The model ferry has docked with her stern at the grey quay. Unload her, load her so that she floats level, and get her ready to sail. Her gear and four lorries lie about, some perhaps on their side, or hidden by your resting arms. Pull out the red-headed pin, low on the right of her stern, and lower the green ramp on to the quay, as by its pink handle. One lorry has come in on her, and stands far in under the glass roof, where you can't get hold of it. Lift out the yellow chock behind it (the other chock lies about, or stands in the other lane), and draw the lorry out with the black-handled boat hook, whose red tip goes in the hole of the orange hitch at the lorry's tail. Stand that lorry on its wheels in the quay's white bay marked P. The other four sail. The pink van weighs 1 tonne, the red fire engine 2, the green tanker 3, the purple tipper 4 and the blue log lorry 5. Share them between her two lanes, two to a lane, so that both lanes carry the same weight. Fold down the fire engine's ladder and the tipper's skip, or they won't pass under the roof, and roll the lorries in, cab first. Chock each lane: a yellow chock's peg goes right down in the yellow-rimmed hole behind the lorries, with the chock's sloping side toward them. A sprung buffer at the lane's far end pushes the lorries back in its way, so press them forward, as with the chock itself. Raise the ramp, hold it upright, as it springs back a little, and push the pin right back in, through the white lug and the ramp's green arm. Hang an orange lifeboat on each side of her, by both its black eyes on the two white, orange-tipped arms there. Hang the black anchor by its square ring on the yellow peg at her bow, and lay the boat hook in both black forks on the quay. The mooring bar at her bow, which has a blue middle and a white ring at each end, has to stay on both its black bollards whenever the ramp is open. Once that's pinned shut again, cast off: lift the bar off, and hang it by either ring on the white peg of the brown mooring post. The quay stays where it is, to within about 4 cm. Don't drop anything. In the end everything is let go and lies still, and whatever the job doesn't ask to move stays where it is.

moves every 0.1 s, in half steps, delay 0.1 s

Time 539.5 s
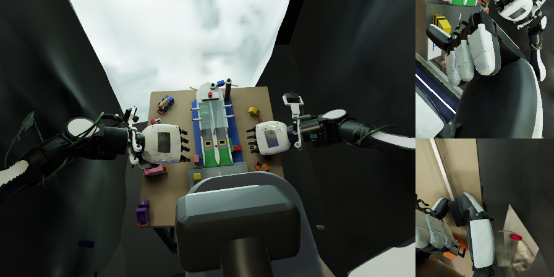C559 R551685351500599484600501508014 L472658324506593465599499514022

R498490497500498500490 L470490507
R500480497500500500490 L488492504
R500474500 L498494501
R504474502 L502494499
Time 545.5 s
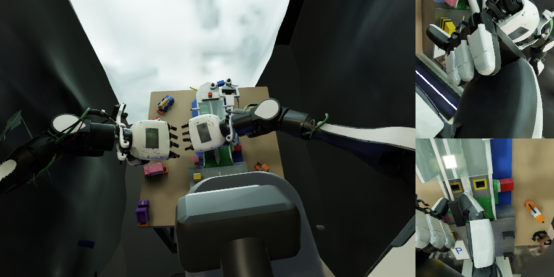C559 R504670343500597477600502509014 L468656325507594465599498515022

R507502447
R512502436
R511502432
R512500433
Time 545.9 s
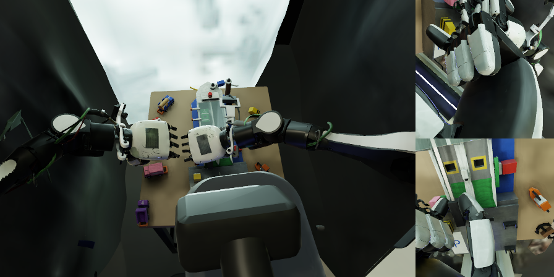C559 R505671334500597477600502509014 L468656325507594465599498515022

R512500433
R512500433
R511500432
R512500430
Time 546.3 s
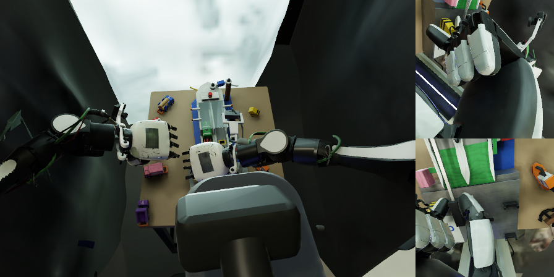C559 R506670323500598478600502508014 L468656325507594465599498515022

R512504423
R511508432496496498490
R509504448
R507500467
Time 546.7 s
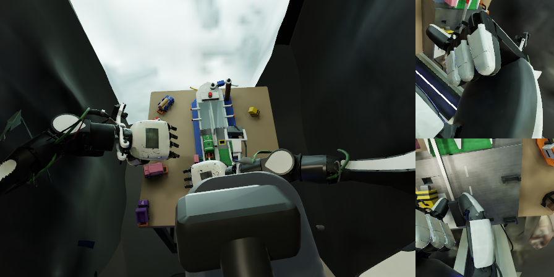C559 R508671309501597477599502510014 L468656325507594465599498515022

R507500477
R505492484
R503482488
R513476498
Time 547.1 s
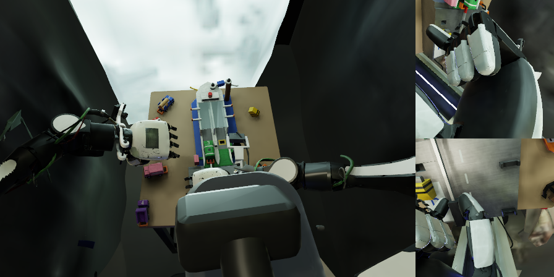C559 R509670305501597476600501509014 L468656325507594465599498515022

R524474502
R550486500
R568496496497502500490
R555502496495504496490
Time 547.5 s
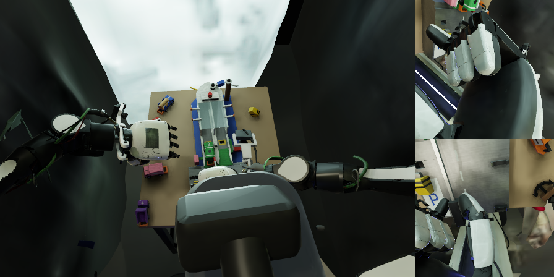C559 R513666306500598478599503511014 L468656325507594465599498515022

R552502499498504497490
R546500498
R548502494
R543504497496504498490
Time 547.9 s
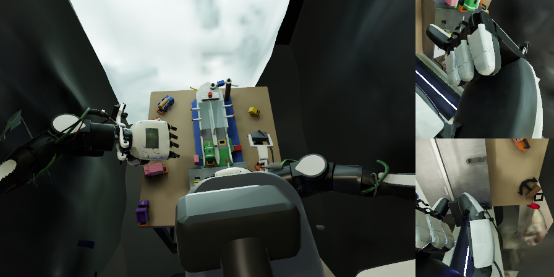C559 R522667305500597477599502510014 L468656325507594465599498515022

R530502497
R524504499
R520504500
R520506497
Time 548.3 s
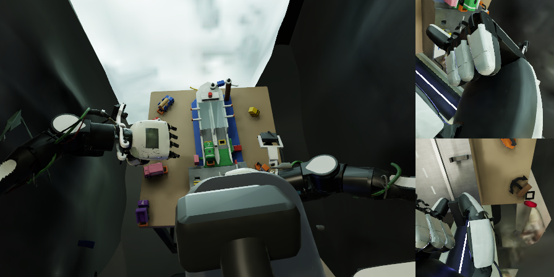C559 R527667304500597476600502509014 L468656325507594465599498515022

R519506498
R519506498
R519506498
R513504500
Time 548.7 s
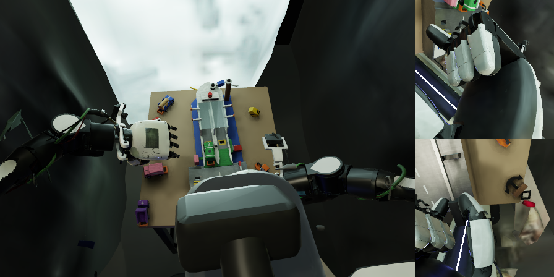C559 R530668304500597476600502509014 L468656325507594465599498515022

R508502501
hold
hold
hold
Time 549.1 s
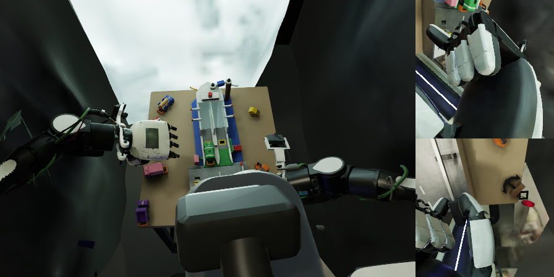C559 R531668304500597476600502509014 L468656325507594465599498515022

R503506500
R503512500
R503516498
R502516496
R499518496
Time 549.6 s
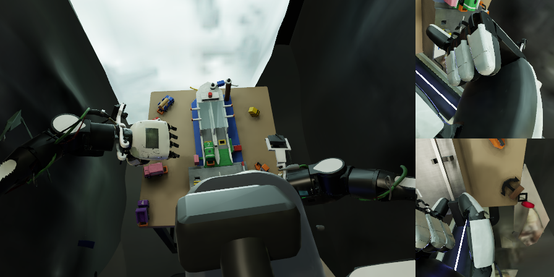C559 R532670304501597476600502509014 L468656325507594465599498515022

R500514497
R500508497
hold
hold
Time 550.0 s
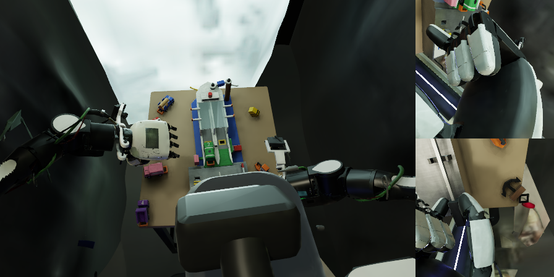C559 R532672304500597476600502509014 L468656325507594465599498515022

hold
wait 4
R499502498499500498521 L524506489511502502515
R499502498497500500521 L549512478520506503515
R500482500497500500515 L566518458521510504512
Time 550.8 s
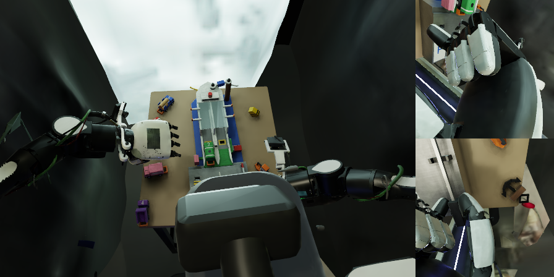C559 R532672304501597475600502509017 L470656326506596472599498515027

R500460507500498500510 L572520453522510506508
R499456516506500501507 L559518458515508504506
R514458535507500502505 L554518462512508503505
R533460550504500502505 L555518466518508504500
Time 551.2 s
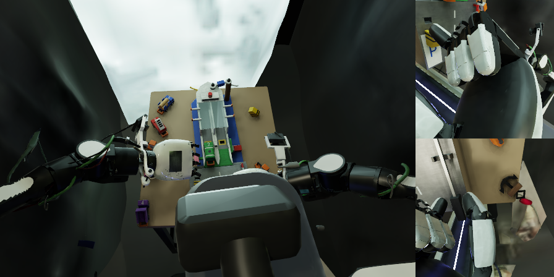C559 R532667304502596473600500510025 L482659320503599487600498509033

R532468549 L543516470512506503500
R539476558506504501500 L539516465504506502500
R544480557 L535512476507504502500
R546482561 L531514479508504504500
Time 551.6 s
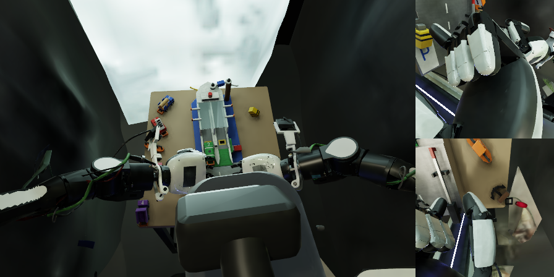C559 R538662313501596473599502511026 L490661316500600499600500506033

R549482568 L523510480
R548482567 L512506483
R543482560 L504504495
R527488539
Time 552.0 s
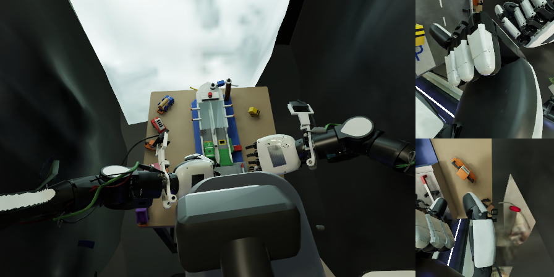C559 R547660323502597475600501509026 L493662314500600500600500503033

R521490531
R521490527
R521490527
R519490525
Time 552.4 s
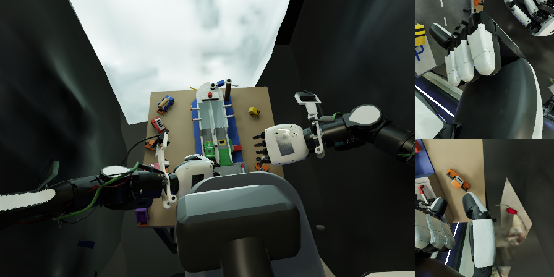C559 R551658330501597475600501509026 L493662313499600500600501503033

R516492521
R510494517
R511494514
R511494514
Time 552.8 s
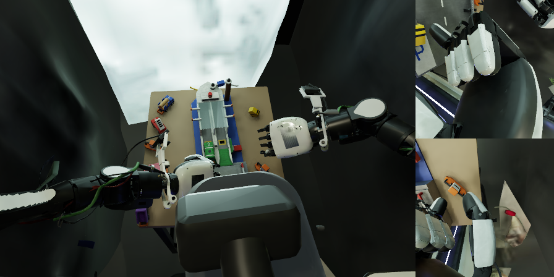C559 R554657333501597475600501509026 L493662313499600500600501503033

R510494513
R508496511
R505496506
R502496503
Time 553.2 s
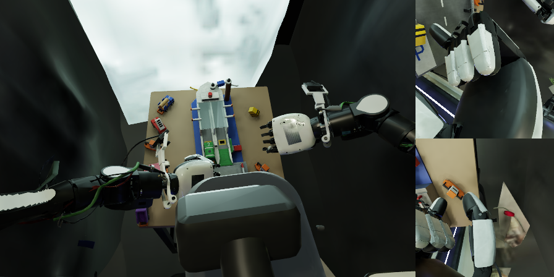C559 R555657335501597475600501509026 L493662313499600500600501503033

hold
hold
hold
L506508491
L512516483
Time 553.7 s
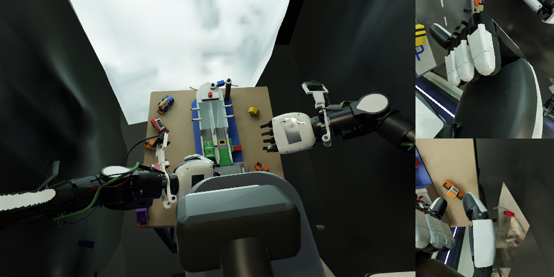C559 R555656335501597475600501509026 L493662314499600502600501504033

L517526472
L522530466
L518538471
L513544478
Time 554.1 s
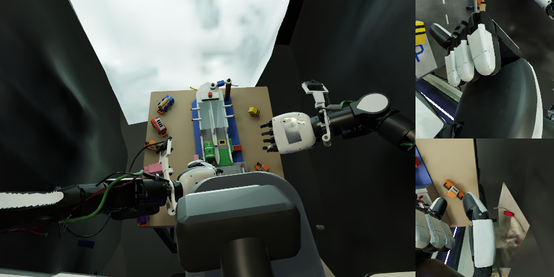C559 R555656335501597475600501509026 L495667311499600502600501504033

L509540486
L504532492
L504516495
L503506498
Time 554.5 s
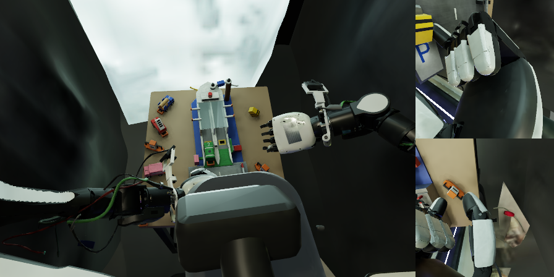C559 R555656335501597475600501509026 L496673309499600501600501504033

L503502498500502497464
L502500499500502497464
L502500499500500500478
L501500502500500500485
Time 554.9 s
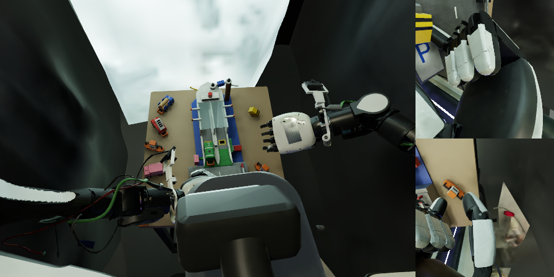C559 R555656335501597475600501509026 L496674309500600501600500503019

L500500500500500500485
L500500500500500500485
L502486499
L500474500
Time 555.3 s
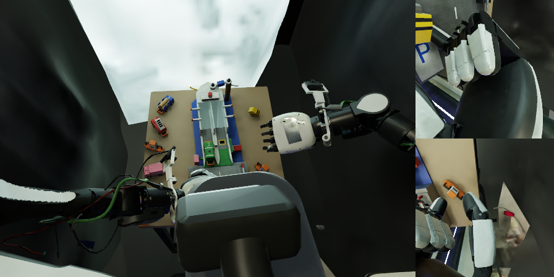C559 R555656335501597475600501509026 L496673308499600500600501503019

L500464503
L499458506
L499472506
L498484507
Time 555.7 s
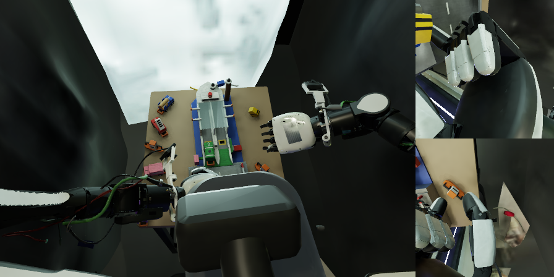C559 R555656335501597475600501509026 L497668308500600499600500503019

L498494504
L500496503
hold
hold
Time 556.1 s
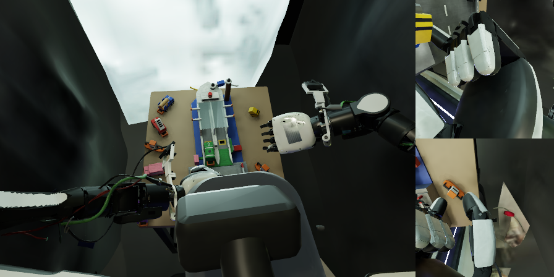C559 R555656335501597475600501509026 L496667309499600500600501503019

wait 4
L491494512500504500490
L483490523500510500490
L467490553503516500490
L452494572504518502490
L462496559506510501490
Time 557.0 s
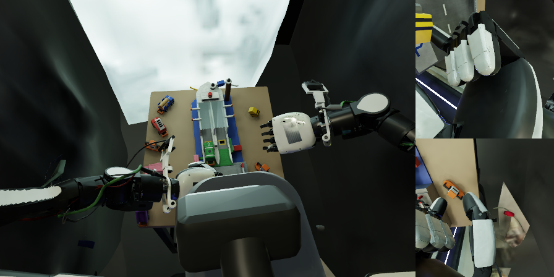C559 R555656335501597475600501509026 L493666313500600498600500490019

L464506558506510501490
L465516554501518502490
L458524564500522500490
L470516550502512499490
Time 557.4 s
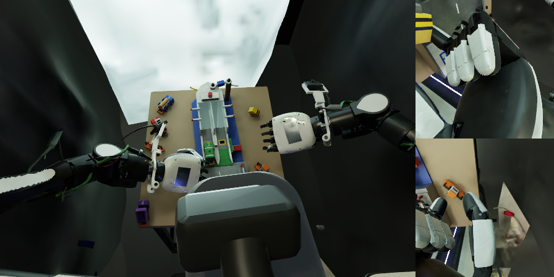C559 R555656335501597475600501509026 L486667322499600500598501481018

L472526546500512500490
L473538543500518500490
L467544550498518501490
L475536539498512501490
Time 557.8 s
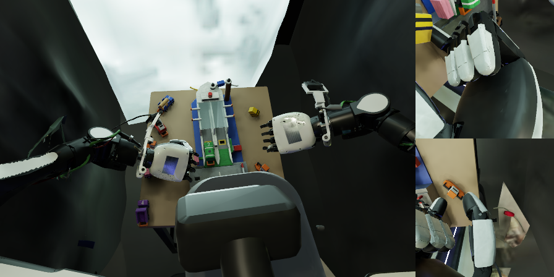C559 R555656335501597475600501509026 L479673332499600502595501470018

L486534528498508501490
L492534519498508501490
L494534515498506501490
L492528513500504500490
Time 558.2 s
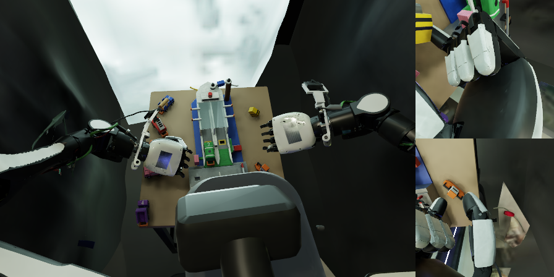C559 R555656335501597475600501509026 L477677337499600502594502465018

L493524510500504500490
L496516505
L500516503
L503516500
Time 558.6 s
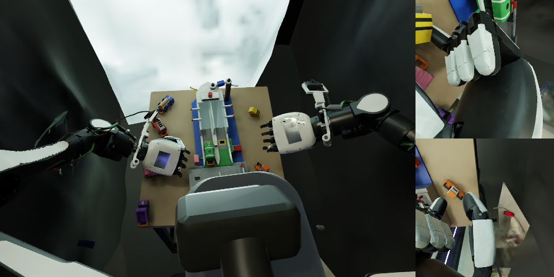C559 R555656335501597475600501509026 L476681338499600502593502463018

L502520499
L500520500
L500518500
L500510500
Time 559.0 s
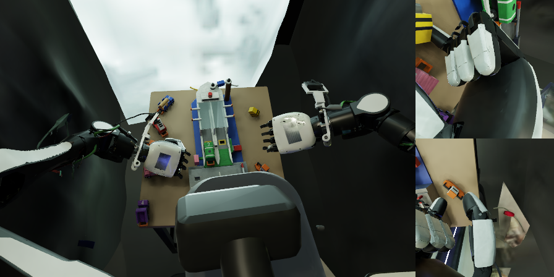C559 R555656335501597475600501509026 L476684338499600502593502463018

L500506500
hold
hold
hold
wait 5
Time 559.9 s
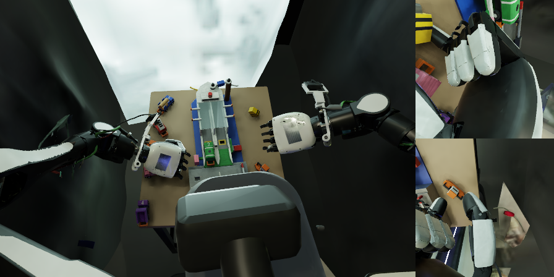C559 R555656335501597475600501509026 L476684338499600502593502463018

L500500500500500500520
L500500500500500500520
L500500500500500500516
L500500500500500500510
L500500500500500500507
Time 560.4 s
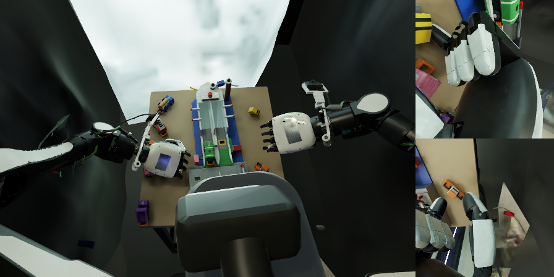C559 R555656335501597475600501509026 L476684338499600502593502463027

L500500500498500501505
L500500500498500501505
hold
hold
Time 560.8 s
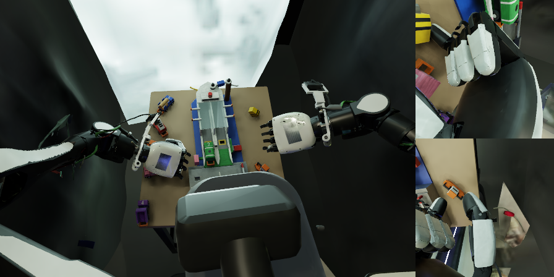C559 R555656335501597475600501509026 L476684338499600502593501463029

L500476500
L502450499
L515426504498492497509
L526414511494482495508
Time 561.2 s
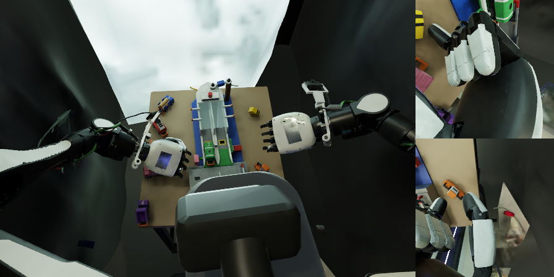C559 R555656335501597475600501509026 L477678338498600498593502464030

L541418514492474493507
L549426515490472493506
L555440513488470494505
L559448515490470493500
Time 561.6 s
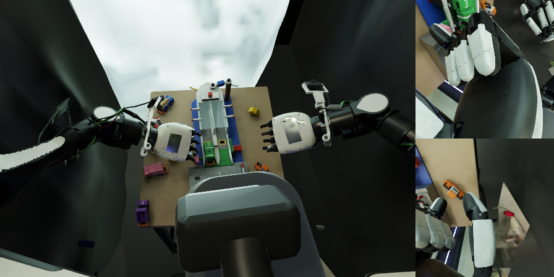C559 R555656335501597475600501509026 L484667340501599489598497482033

L555462513490474493500
L546474511491478494500
L540482507492484496500
L530488503496492498500
